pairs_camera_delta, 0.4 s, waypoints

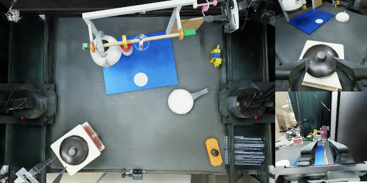R 241 -283 656, -93 14 -33, -17 -98 6, 33. L -287 266 673, 60 -58 55, 72 70 -4, 46. Camera 870, -1 -6 -100

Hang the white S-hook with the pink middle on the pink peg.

R: position x=+0 y=-1 z=+2 rotation rx=+0.0 ry=+0.5 rz=+0.5 grip=+20 | L: position x=+0 y=+0 z=+0 rotation rx=+0.1 ry=+0.1 rz=+0.0 grip=+1
